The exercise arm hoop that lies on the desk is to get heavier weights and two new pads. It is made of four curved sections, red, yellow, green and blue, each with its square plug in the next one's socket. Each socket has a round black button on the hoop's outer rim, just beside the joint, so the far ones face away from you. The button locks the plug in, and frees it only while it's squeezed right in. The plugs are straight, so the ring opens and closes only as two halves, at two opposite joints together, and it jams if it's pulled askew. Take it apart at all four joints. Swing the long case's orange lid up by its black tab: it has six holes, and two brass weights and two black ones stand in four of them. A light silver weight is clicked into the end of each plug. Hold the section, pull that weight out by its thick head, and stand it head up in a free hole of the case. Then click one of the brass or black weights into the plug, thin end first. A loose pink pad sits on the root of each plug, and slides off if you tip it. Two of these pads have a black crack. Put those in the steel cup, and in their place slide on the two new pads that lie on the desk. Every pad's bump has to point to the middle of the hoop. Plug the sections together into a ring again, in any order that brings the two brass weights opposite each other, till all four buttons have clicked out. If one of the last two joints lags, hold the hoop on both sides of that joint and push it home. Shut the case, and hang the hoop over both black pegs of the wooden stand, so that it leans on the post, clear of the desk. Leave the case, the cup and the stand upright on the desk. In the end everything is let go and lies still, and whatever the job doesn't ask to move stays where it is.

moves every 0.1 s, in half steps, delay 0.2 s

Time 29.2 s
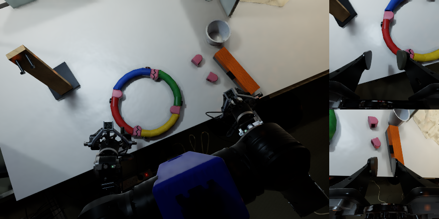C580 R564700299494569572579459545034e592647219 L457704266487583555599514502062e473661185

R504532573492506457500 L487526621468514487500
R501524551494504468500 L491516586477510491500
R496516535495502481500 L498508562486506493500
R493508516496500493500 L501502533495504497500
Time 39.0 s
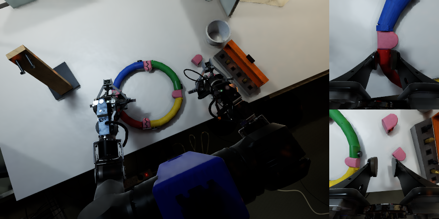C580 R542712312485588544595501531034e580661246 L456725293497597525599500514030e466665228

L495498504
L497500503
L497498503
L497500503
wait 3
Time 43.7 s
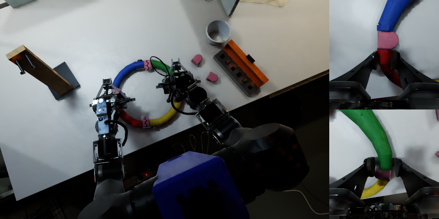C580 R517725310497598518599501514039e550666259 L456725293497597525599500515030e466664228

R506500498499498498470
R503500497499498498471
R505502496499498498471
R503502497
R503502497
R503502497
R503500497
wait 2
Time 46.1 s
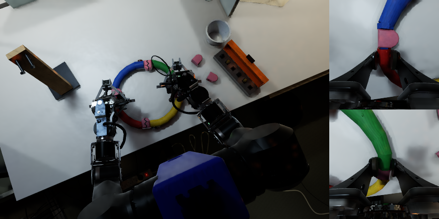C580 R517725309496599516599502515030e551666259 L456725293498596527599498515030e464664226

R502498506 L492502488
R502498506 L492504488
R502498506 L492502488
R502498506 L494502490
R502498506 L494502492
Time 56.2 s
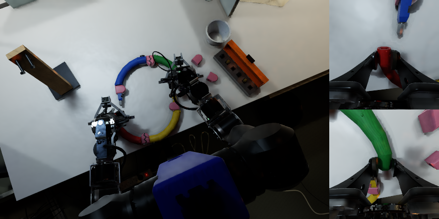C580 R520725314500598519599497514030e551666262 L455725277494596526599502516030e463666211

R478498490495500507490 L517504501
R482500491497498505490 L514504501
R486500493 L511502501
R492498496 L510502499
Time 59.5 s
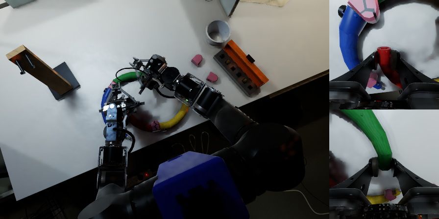C580 R489725316486599509554500584030e535656279 L464725289497597524598499519030e467666223

L485498507
L487498506
L485498507
L486498509
L486498509
L487498506
L487498506
L485498507
L485498507503498503532
L485498507503498503532
L487496506503498503526
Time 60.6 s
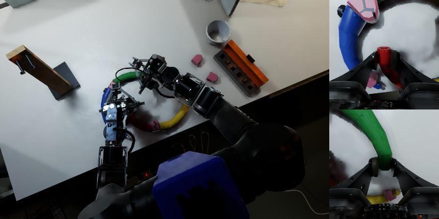C580 R489725316486599509554500584030e534656279 L464725289497597524598499519032e467666223

L494492508504500502507
L495494507
L494494505
L495496504
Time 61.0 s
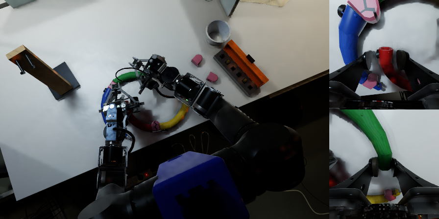C580 R489725316486599509554500584030e534656279 L464725289496597525598499519060e467666223

L497498503
hold
L500476500
L500452500
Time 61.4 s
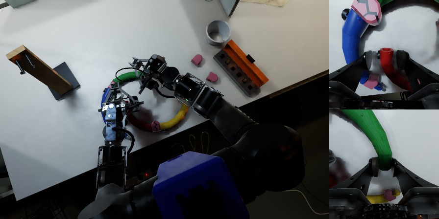C580 R489725316486599509554500584030e534656279 L463725289496597525598499519060e467666223

L492452506500510500500
L483464511500520500500
L468478524500538503500
L459486535503554503500
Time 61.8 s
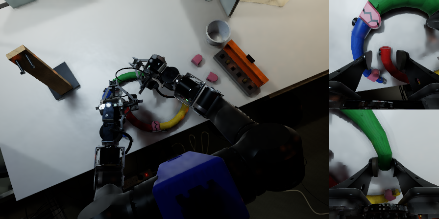C580 R489725316486599509554500584030e534656279 L463717290498597526599498515060e464665223

L449492538501560504500e434462545
L443492541501562504500
L443490538500556506500
L449490535500548506500
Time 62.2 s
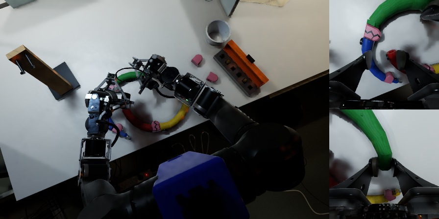C580 R489725316486599509554500584030e534656279 L458715296509596526597498476060e455660229

L465492527500532503500
L476494518500520503500
L486498509498510501500
L494500502e488488508
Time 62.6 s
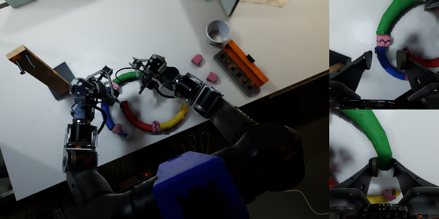C580 R489725316486599509554500584030e534656279 L450714302515596523586499448060e448653238

Le488492502
L496502498
L496502498
hold
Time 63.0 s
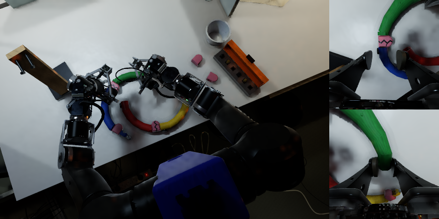C580 R489725316486599509554500584030e534656279 L450714303516596522584499445060e446651240

hold
L495520497500498500500
L490538495501496502500
L494546492
L506542498
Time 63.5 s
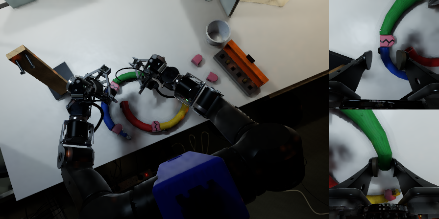C580 R489725316486599509554500584030e534656279 L448716302514596523585500447060e446651240

L508534501e507492523
L508526504e504488523
L501512504
L504502505
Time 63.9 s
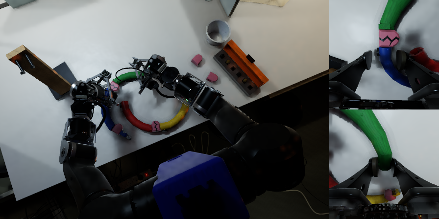C580 R489725316486599509554500584030e534656279 L447724301514596522585500448060e448651242

L505498506
L505498503
L505498503
L505498503
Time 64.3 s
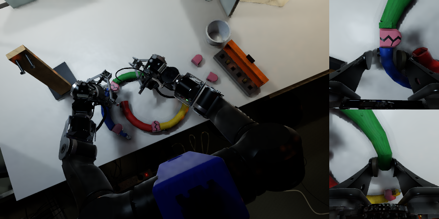C580 R489725316486599509554500584030e534656279 L447725301513597522585500448060e448650244

L504500502
L504500502
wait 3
L504498502499500498460
L507496502499500498460
L505496503500500500460
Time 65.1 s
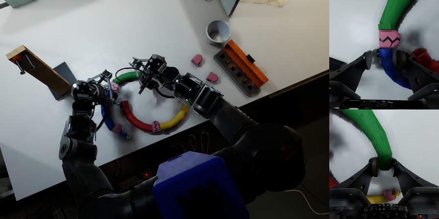C580 R489725316486599509554500584030e534656279 L447725302514597522585500447053e448650244

L501498502501500502471
L500500500500500500470
L499500498500500500470
hold
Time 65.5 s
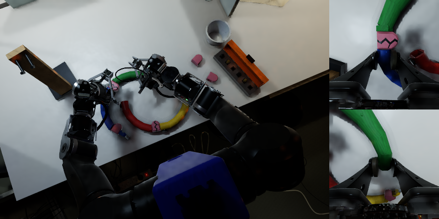C580 R489725317485598510554500584030e534655279 L448724302513597521585500447030e448650244

R503502497
hold
L496500493
L491500486500498500490
L487500482
L482502476
L486502480
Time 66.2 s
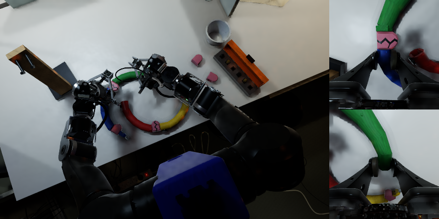C580 R489725317485598509553501585030e534655279 L448724301514597522585500447030e447651243

L488504486
R504500505 L489502491
R504500505 L491502492
R504500505 L491502492
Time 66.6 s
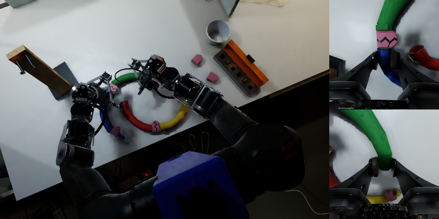C580 R488725315484598508552502585030e534656279 L447724299514596523585500447030e446651240

R504500505 L491504492
R504500505 L491504492
R504500505 L494502492
R503500503 L494502492
R503498503 L495504494
R504500505 L495504494
R504500505 L496504495
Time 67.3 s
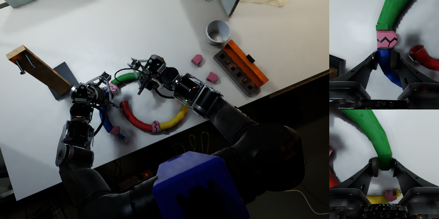C580 R488725316484598508552502585030e534656279 L447724299515596524585500448030e446651240

R503500503 L496504495
R503500503 L496502495
R503500503 L496502495
R503500503 L495502497
R503500503 L496502495
R503500503 L495502497
R503500503 L495502497
L496500498
R503500503 L496500498
L496500498
R503500503 L496502498
R503500503 L496502498
L493500495497492503490
R501498504 L492500494495484504490
L499500498493488504490
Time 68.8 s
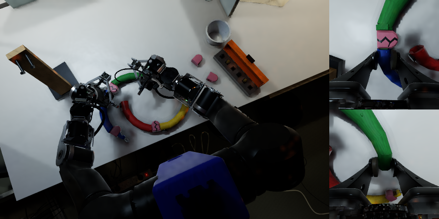C580 R488725316484598508553501585030e534656279 L447724299514596523586499449030e446651240

R484498484495494504490 L516496513494498502490
R482502481495494504490 L517494517497508500490
R486502483495496504490 L518494519503516497490
R490500488 L520496517512518492490
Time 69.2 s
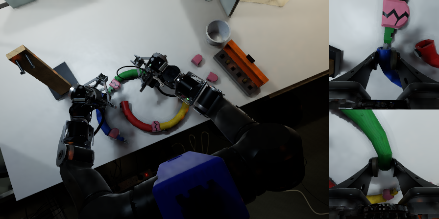C580 R491725318487599511555498583030e535655280 L443725296508598515589500454030e446651240

R496500493 L520496517517518489490
R496500495 L523496518520512486490e481490493
L523494518521506485490e479490491
L520494514514498491490
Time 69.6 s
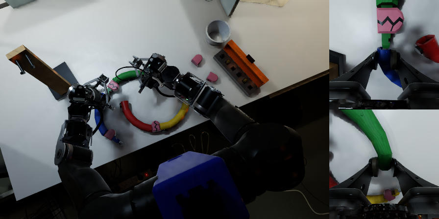C580 R489724317485598510554500584030e534655280 L443725296512598518584500446030e445650240

L521494516509488495490
L523494518503490497490
L524496516497498500490
L523494518
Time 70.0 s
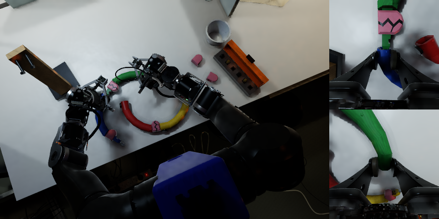C580 R489724317485598509554500584030e534655279 L443725296513597522586501448030e443649239

L520494520
L518494519505502496490
L518494519505502496490
L520494520506500495490
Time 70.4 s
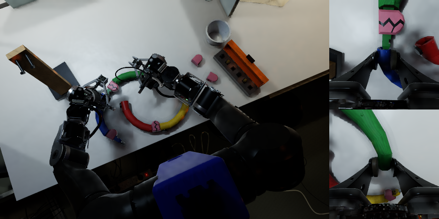C580 R489725317485598509554500584030e534655279 L443725296511597519586500449030e443649240

L518494519506500495490
L518494519505500496490
L519494516505502496490
L517496514506502498490
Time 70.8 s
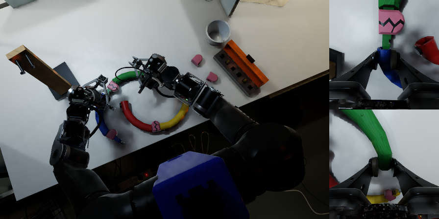C580 R489725317485598509554500584030e534655279 L443725296511598519586500449030e443649240

L515496511505502496490
L512496511
L508496506
hold
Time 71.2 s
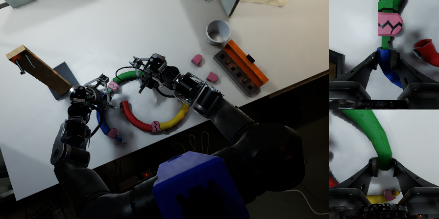C580 R489725317486598509554500584030e535655279 L445725297512597520586500449030e444649240

hold
hold
hold
hold
hold
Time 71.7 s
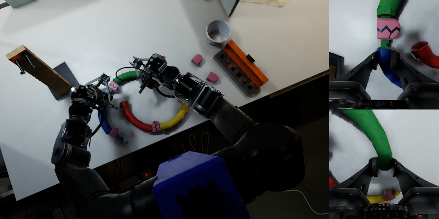C580 R490725317486599509554500584030e535655279 L446725298512597520586500449030e444649241

hold
hold
hold
hold
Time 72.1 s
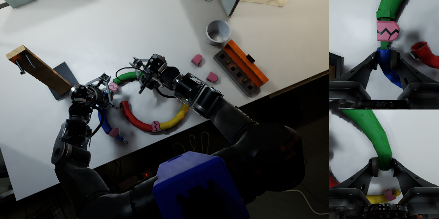C580 R489725316485599509554501584030e535656279 L446725298513597520586499449030e444649240

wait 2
L483500477502500499490
L471500456504500499490
R503500503 L462502443502502499490
R507500505 L462502443
R505500503 L477500467
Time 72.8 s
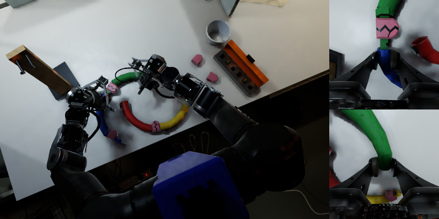C580 R488725316484598508553502585030e534656279 L443724294514596523585500448030e441649236

R504500505 L491500486
hold
hold
hold
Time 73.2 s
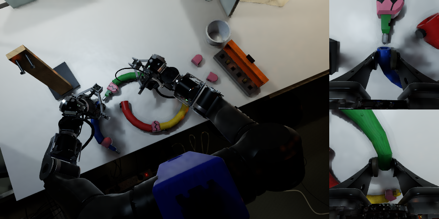C580 R489725316485599508553501585030e534656279 L440724288514597522585500447030e438649231

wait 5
R497484497 L500474500
R495470494500504500490 L500448500
R477472472501522502490 L491450492501488502490
R467482452501538504490 L480464480501474504490
